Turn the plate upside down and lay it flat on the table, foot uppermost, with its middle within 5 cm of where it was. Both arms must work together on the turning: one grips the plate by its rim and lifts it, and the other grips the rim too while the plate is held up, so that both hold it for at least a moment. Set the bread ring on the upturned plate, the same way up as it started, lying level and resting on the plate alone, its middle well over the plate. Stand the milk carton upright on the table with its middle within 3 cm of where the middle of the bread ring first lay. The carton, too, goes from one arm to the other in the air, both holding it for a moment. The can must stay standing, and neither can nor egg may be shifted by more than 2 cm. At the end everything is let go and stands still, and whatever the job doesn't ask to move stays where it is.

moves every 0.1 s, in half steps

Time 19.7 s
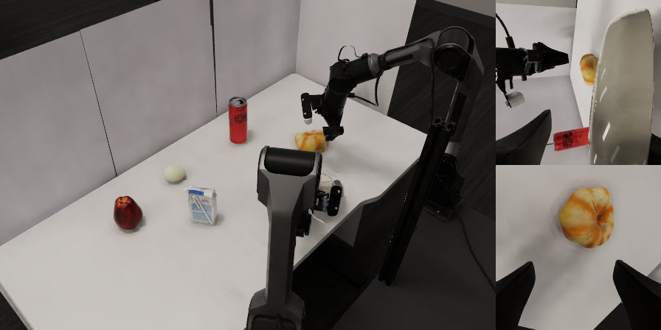C542 R557698507500594533496467594077 L538697457523529593493596472066

L490520472482498503540
L488526471482498505526
L487532473480498504509
L487534475480498504500
L487542475480496504500
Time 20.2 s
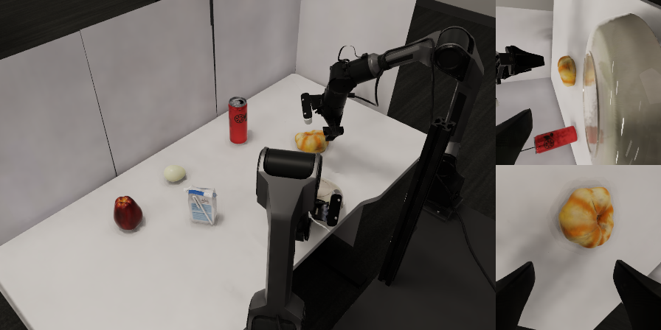C542 R557698507500594533496467594077 L538704451522542588489591459099

L485550474480496504500
L486552477482496505500
L486556477482496505500
R491520510 L486548479484496504500
R484540518500498500500 L486538479486498504500
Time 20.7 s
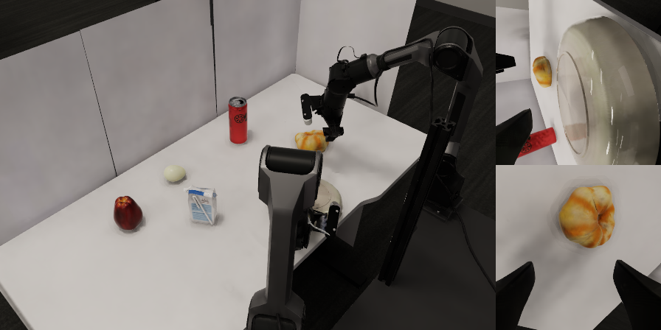C542 R557699507501594533495467594077 L537713446521552583487586450099

R474570532500494500500 L485524474489498503500
R460592540501492504500 L484514470491498503500
R463592539500494506500 L480508463489496503500
R469584534500496506500 L478506456486496504500
R477564528502498507500 L477502451484496504500
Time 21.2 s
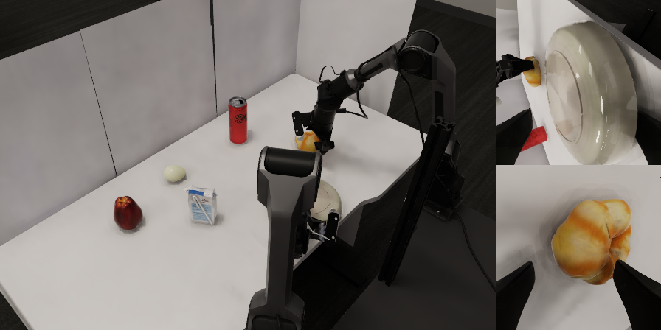C542 R554718514502595532490468594077 L535715439520558579486582444099

R482548524502500507500 L478500449484498504500
R484530518502500507500 L479490458486496504500
R488520513500500506500 L483482468486496504500
R489510507 L485486481491496503500
R490506505 L491496487493498502500
